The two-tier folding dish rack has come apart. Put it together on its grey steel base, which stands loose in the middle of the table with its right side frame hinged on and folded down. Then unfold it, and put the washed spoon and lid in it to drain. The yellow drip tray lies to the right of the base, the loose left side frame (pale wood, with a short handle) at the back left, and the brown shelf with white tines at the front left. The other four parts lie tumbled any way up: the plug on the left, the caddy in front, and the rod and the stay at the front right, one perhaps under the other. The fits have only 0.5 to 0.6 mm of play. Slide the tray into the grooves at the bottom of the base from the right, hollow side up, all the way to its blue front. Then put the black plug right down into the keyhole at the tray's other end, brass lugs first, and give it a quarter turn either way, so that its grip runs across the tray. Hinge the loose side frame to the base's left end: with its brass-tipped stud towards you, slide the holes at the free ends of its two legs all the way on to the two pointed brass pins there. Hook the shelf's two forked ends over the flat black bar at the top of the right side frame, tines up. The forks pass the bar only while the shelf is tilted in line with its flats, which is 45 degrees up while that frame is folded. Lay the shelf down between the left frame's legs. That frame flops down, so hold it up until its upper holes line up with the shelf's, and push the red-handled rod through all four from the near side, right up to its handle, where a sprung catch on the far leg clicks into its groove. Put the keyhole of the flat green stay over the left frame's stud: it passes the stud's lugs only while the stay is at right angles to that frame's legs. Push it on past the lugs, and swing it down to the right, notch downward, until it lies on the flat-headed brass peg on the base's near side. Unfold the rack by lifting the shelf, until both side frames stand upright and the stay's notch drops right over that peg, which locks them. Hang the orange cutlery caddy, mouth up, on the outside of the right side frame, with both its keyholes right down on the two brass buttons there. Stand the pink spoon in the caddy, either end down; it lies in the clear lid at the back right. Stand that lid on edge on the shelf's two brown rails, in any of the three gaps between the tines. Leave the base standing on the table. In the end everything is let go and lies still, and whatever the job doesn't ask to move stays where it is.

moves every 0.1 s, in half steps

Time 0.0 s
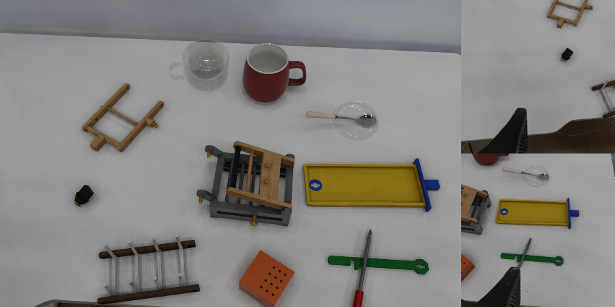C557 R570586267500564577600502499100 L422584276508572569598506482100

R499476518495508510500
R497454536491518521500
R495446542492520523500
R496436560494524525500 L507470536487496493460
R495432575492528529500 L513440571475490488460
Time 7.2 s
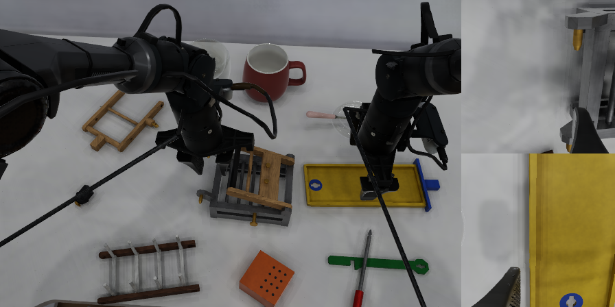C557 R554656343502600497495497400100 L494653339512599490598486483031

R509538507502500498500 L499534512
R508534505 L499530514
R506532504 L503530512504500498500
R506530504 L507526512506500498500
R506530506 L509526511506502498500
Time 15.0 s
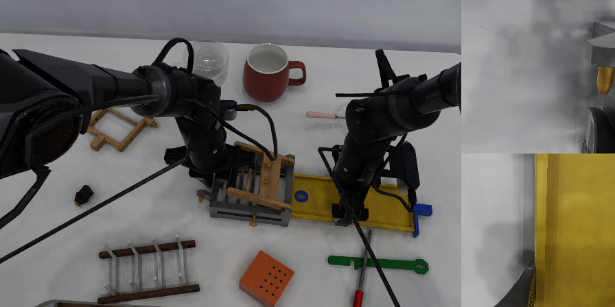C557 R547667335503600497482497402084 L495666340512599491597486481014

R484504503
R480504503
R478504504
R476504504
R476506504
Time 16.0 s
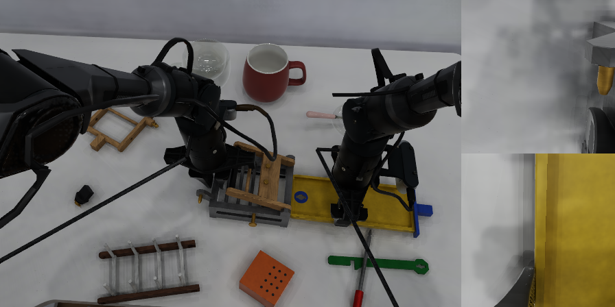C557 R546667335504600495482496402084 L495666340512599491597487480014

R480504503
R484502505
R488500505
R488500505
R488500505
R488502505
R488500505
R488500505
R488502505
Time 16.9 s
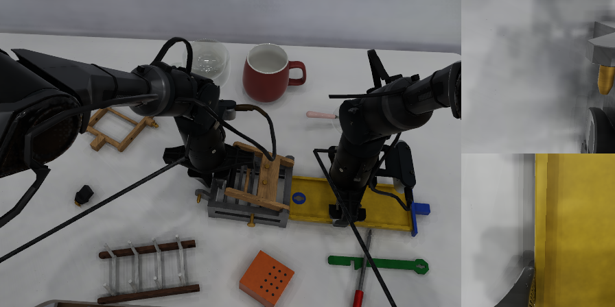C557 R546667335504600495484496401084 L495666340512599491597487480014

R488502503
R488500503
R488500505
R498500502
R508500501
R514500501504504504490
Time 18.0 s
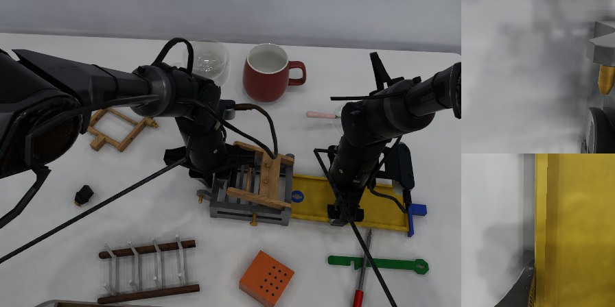C557 R545668335502600498483498401084 L495666340512599491598487483014

R521498490
R526498492
R524498492
R524498492
R524498492
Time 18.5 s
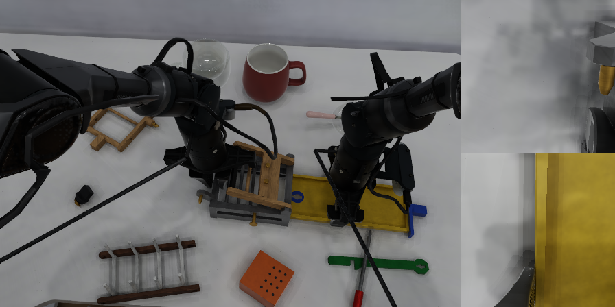C557 R545667335502600498483498402084 L495666340512599491598486483014

R524498492
R522498494
R518498499
R512498499
R506498500
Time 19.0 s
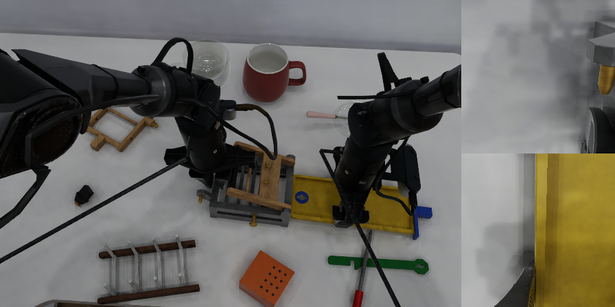C557 R547667335502600498482498402084 L495666340512599491597486482014

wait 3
R506500502
R508500503500498500490
R504500500
R496502498
R492502499
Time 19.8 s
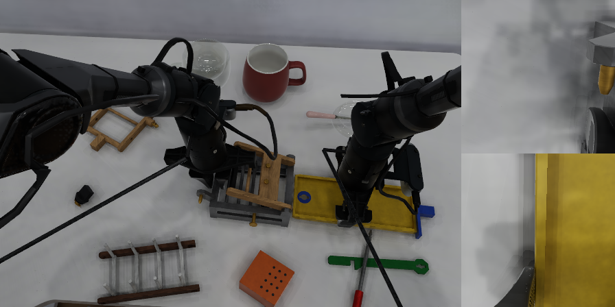C557 R548667335502600498482498402084 L495666340512599491597486482014

R490502499
R490500501
R488500501
R486502501498498500490
R484502503
R482500503
R482502501
R482504499
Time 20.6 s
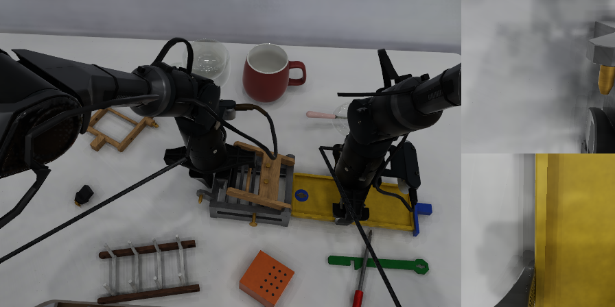C557 R547666335502600497483498402084 L495666340512599491597486482014

R480506499
R480506499
R480506499
R480506499
R482506499
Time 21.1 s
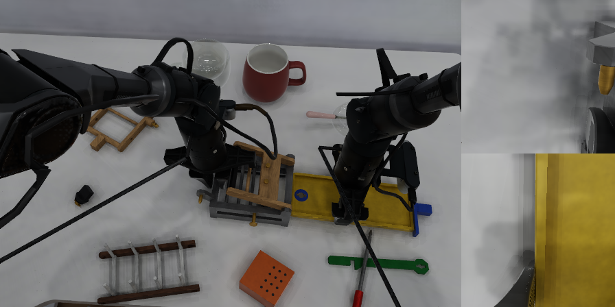C557 R547667335502600497482497402084 L495666340512599491597486482014

R482504499
R484504501
R486502501
R488500501
R488500501
R488500501
R490498501
R490498501
R490500501
R490500501
R490500501
R490500501
R490498501
R490498501
R502498500502498502490
R516498499504500502490
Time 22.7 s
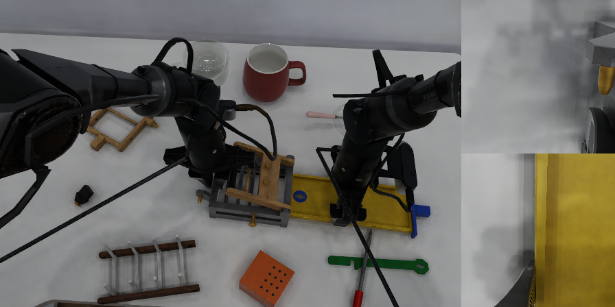C557 R546667335503600496482497402084 L495666339512599491597487481014

R520500495
R526500494
R530500494
R532504494
R534510494
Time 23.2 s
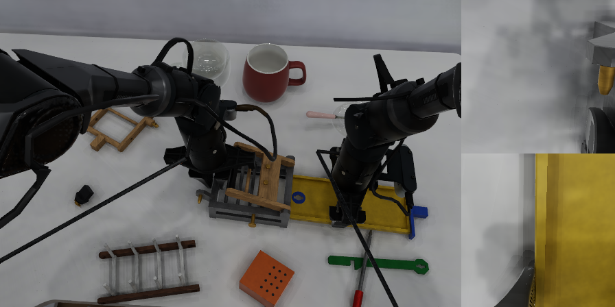C557 R546668335501600498483499402084 L495666339512599491597487480014

R536518493
R528504492
R521492490496502498490
R519492491
R518492495
R518492497
R520492497
R520492497
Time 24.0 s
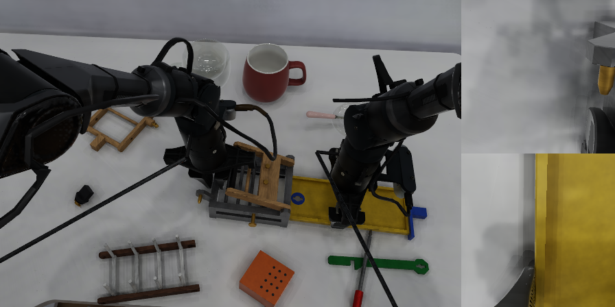C557 R545668335501600498483498401084 L495666339512599491597487481014

R522492498
R522492498
R522492498
R520492499
R516494497
R512494499
R508496499
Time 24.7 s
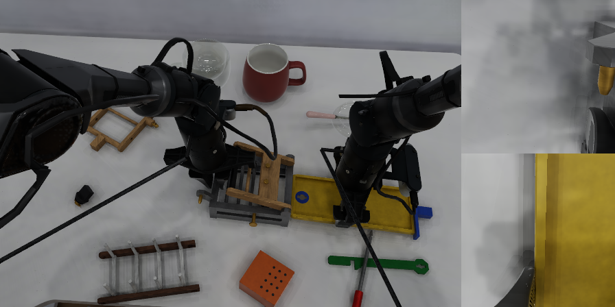C557 R547667335501600497482498402084 L495666339512599491597486482014

R504502500
R502506498
R500506498
R500504498
R500504498
R500504500
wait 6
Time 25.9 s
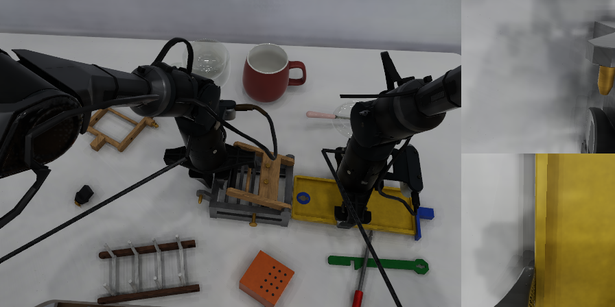C557 R547667334502600497482497402084 L495666339512599491597486482014

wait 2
R502504504
R506506504
R502504504
R498502504
R496500502
R496498504
R496498502
R496498502
R496498502
hold
R496496504502498500490
R494494506502496500490
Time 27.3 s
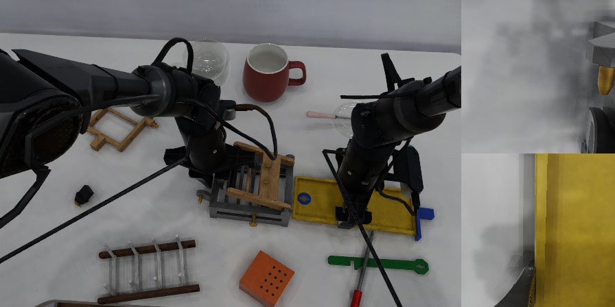C557 R548668334502600497482497402084 L495666339512599491597486482014

R494496506
R494498504
R492498501
R490498499
R490500499
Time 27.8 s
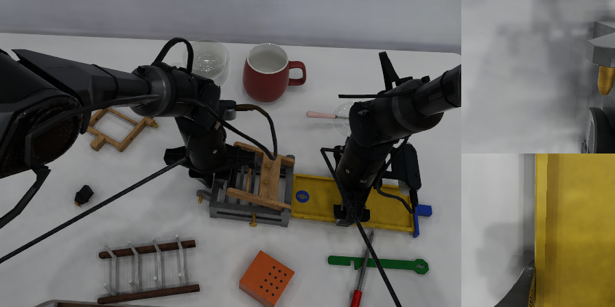C557 R547667335502600498483498401084 L495666339512599491597486481014

R490500499
R490500499
R488500499
R484500499
R482500499
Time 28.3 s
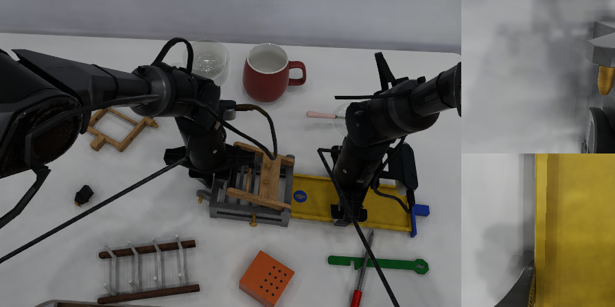C557 R546668336502600498483498401084 L495666339512599491597486482014

R482498501
R484498501
R488498501
R492498501
R496498500
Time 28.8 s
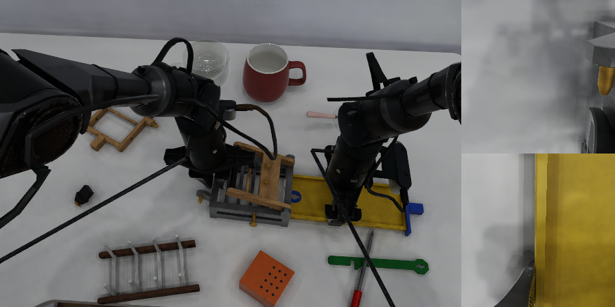C557 R544668336502600498484498401084 L495666339512599491597486482014

R498498500
R496498498
R496498500
hold
hold
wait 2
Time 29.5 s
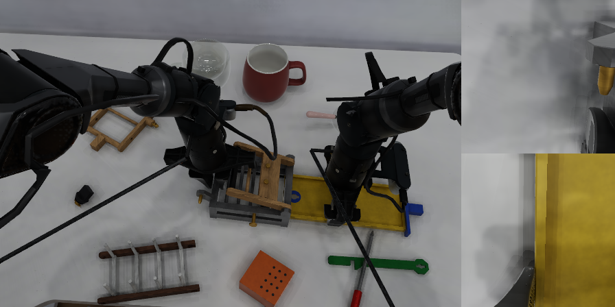C557 R544668336502600498484498401084 L495666339512599491597486482014

R500498500500500500514
R500498500500500500512
R500498500500500500509
hold
hold
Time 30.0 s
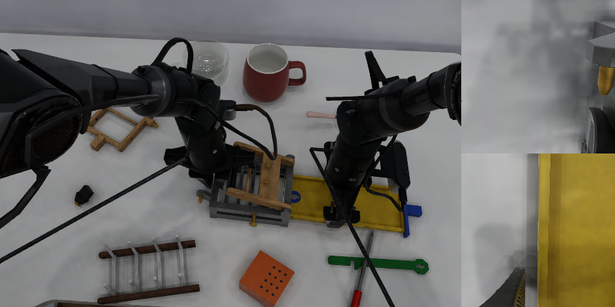C557 R543668336502600498484498401094 L495666339512599491597486482014

hold
R518476495
R533452492498502502500
R559456488500502504460
R581472486500502506460
R565492487498502504460
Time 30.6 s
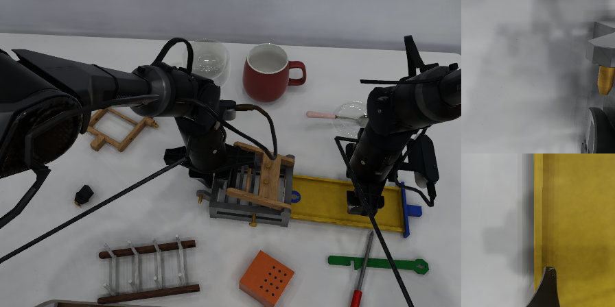C557 R552660334500600497483497402054 L495666339512599491597486482014

R565500489500500506474
R572500491503500508487
R581500488505498508500
R560502492504500506500
R560504492502500506500
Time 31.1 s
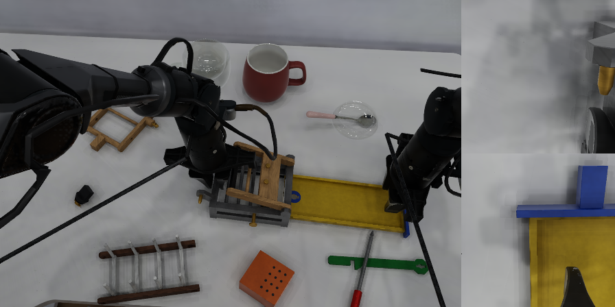C557 R566660332496600497483497402035 L495666339512599491597486482014

R562506492502500506500
R565506489502500506500
R549506490
R536516493
R528522496502500502500
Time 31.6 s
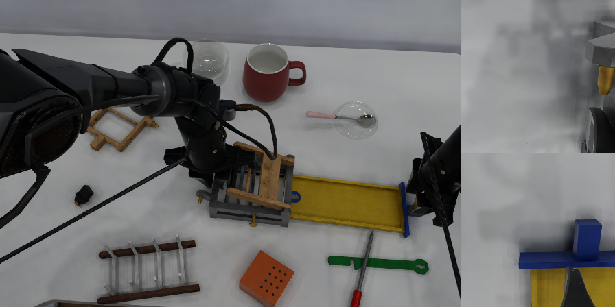C557 R575661331492600499483497402035 L495666339512599491597486482014

R524524496
R518528495
R512530497
R508530499
R508528501
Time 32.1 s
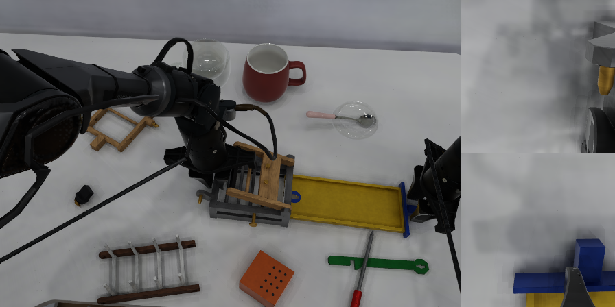C557 R577665330491600498483497401035 L495666339512599491597486482014

R508524503
R508524503
R508522501
R508518501
R508512501
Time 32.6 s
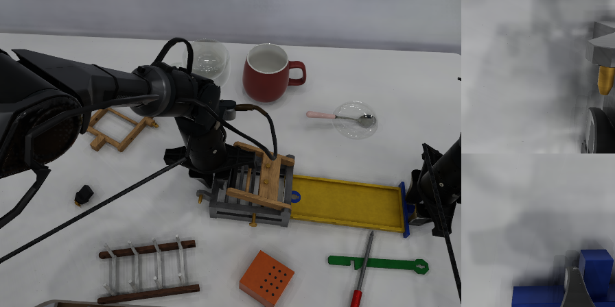C557 R577668330491600498483497401035 L495666339512599491597486482014

R508510501
R508508501
R508508501
R508508501
R506506502
R502504502
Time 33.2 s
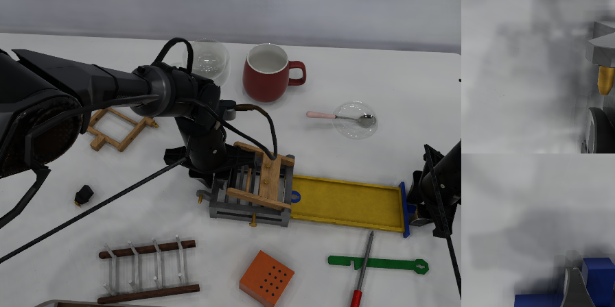C557 R578669330492600499483497402035 L495666339512599491597486482014

hold
hold
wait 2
R500500500500500502495
R500500500500500502495
R500500500500500500492
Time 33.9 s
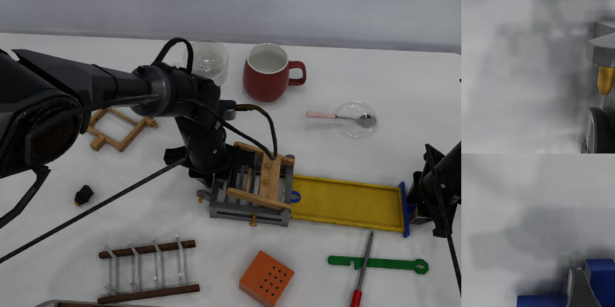C557 R578669330491600499483498402029 L495666339512599491597486482014

R500500498500500500492
R500500498500500500492
R500500498498500500492
R500500498498500500492
R500500498500500500492
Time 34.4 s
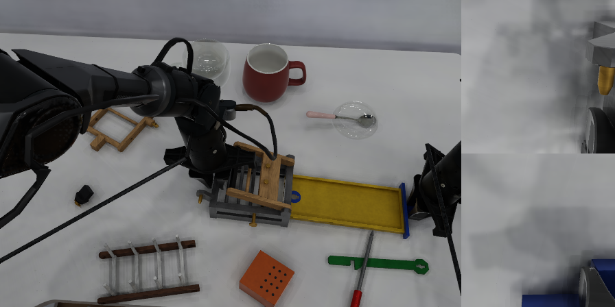C557 R578669331491600499483498402016 L495666339512599491597486482014

R500500500500500500493
R500500500500500500495
R500500498498500500495
R502490496498500500506
R504478494
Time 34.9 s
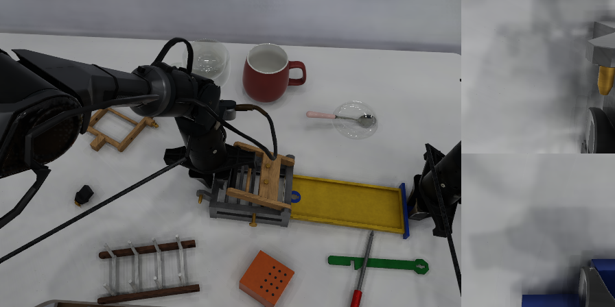C557 R578669330491600499482498402016 L495666339512599491597486482014

R502482496
R502486500
R500490500
R500490500
R500490502
R500490502
R500490502
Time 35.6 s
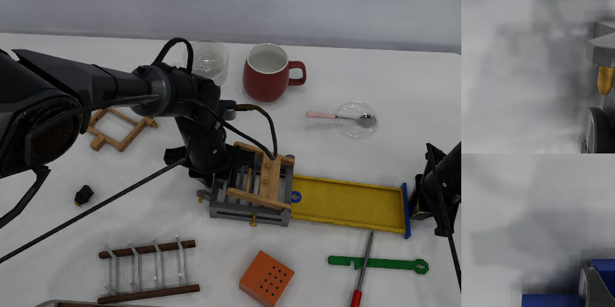C557 R578668330491600499482497402016 L495666339512599491597486482014

R500490500
R500492502
R500496502
hold
hold
